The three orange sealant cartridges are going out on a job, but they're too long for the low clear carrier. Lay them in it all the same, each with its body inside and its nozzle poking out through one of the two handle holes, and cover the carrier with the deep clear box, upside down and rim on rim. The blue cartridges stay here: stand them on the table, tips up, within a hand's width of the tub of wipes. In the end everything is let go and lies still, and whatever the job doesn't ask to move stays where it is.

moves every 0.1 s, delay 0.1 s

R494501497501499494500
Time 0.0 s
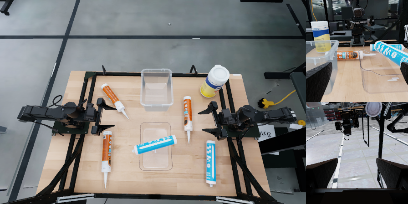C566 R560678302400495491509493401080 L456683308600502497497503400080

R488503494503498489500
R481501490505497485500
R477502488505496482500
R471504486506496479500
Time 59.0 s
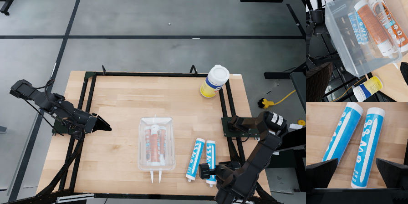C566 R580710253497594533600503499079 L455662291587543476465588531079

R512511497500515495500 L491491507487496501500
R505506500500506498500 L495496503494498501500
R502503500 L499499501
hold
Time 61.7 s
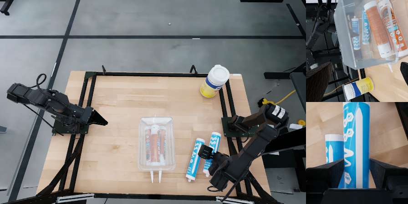C566 R580714274492592539586526456046 L453660293587541473463591519079

R488484556503528526490
R488486556502527527490
R488488556503526528490
R488490554503526528490
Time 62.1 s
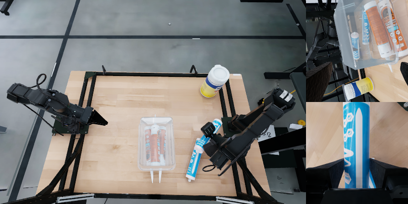C566 R575708297476584549550554432046 L453660293587541473463591519079

R488490552503526528490
R488490550502526528490
R488490549502526528490
R489491547502527528490
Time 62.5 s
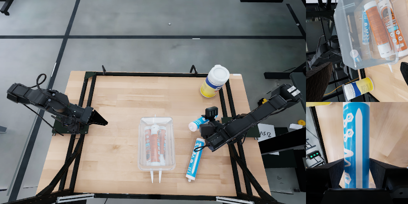C566 R570704318466571562500566425046 L453660293587541473463591519079

R490491545502527528490
R491490544502527528490
R492490543501527528490
R494490543501526528490
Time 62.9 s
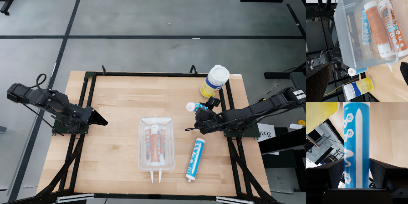C566 R566701335468556576450558436046 L453660293587541473463591519079

R494489543501525529490
R496489542501524529490
R497489542501524530490
R499491538502521529490
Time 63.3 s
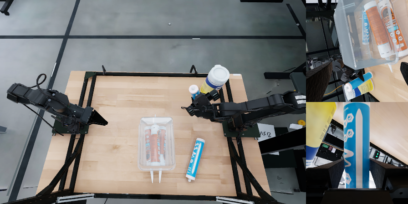C566 R564697352476544586413530460046 L453660293587541473463591519079

R500493534503518527490
R500497523502512520490
R500500515501507513490
R500501507501503506490
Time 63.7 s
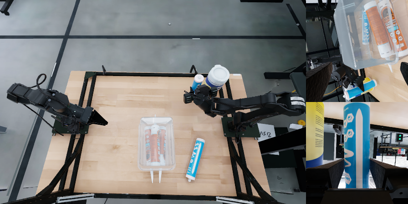C566 R565697363481536591403505478046 L453660293587541473463591519079

R500499503
hold
hold
hold
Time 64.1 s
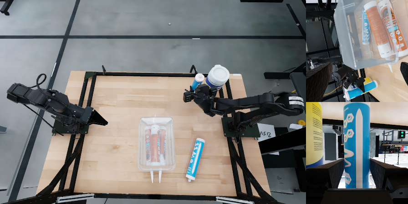C566 R565697363481535592402503479046 L453660293587541473463591519079

R499505500
R500513499501500500490
R500514499
R500510500
R500505500500500501534
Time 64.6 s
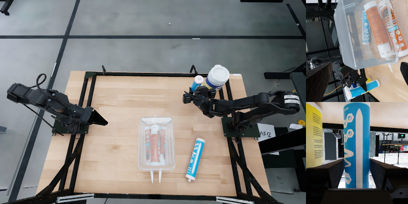C566 R565701363481534592402503479046 L453660293587541473463591519079

R500502500500500501534
R500501500500500500527
R500501500500500499508
hold
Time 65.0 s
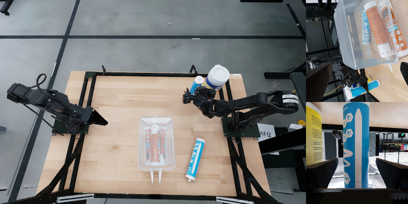C566 R565701363481534592402502479079 L453660293587541473463591519079

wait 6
R502496488
R504492476
R506491469500499499500
R506491469499499498500
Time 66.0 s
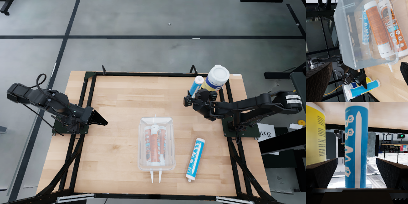C566 R566699356481534592402503479079 L453660293587541473463591519079

R500495468499492489500
R495500466498486481500
R492504463498480473500
R493506462498478469500
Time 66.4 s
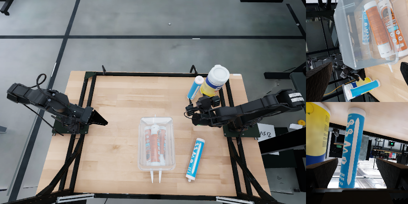C566 R565698342475541588410524463079 L453660293587541473463591519079

R494507462499477468500
R495507462499476467500
R497507460499476467500
R498507459498476468500
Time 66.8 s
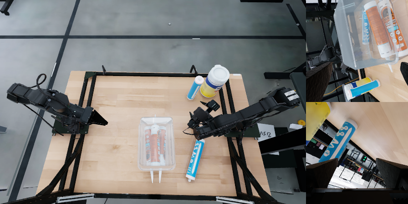C566 R563701326469555577447558438079 L453660293587541473463591519079

R499506458498476468500
R499506457498476468500
R499506454497475468500
R498505451496476469500
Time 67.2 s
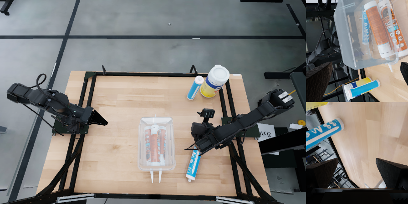C566 R562704309474571566498568426079 L453660293587541473463591519079

R497505449494475469500
R497506449494475470500
R497506448492475471500
R498506448492474471500
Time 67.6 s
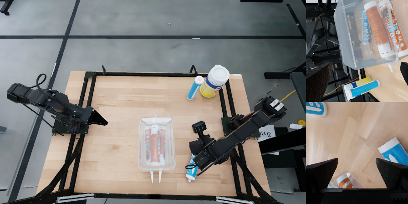C566 R561707287486585551550551430079 L453660293587541473463591519079

R500506451491473471500
R500507452490473472500
R502507460490476476500
R502507466490479480500
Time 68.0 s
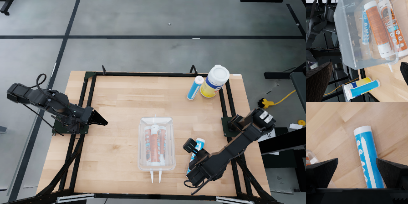C566 R562710268505593538585516450079 L453660293587541473463591519079

R502507478493485487500
R502507486495489491500
R501504494498495496500
hold
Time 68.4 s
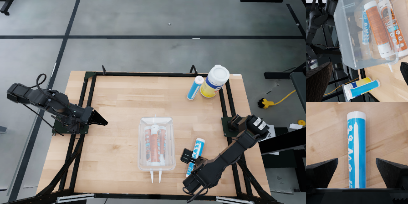C566 R563713262513594532593499464079 L453660293587541473463591519079

hold
hold
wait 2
R501511504
R503522508
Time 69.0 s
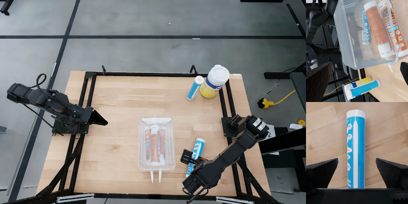C566 R563714263514594532593499464079 L453660293587541473463591519079

R504529510
R504529509
R503523507
R502518505
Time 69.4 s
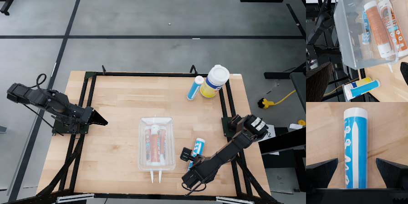C566 R564725266513594532593500463079 L453660293587541473463591519079

R501510503500500500460
R501505502500500500460
R500501500500500500460
R501500500500500499478
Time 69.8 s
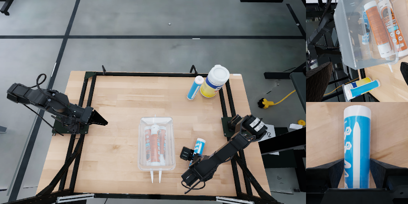C566 R565727267513594532593500463046 L453660293587541473463591519079

R500500500500500500479
R500500500500500500479
R500500500500500500479
R501491502501502501490
R501482504501503502490
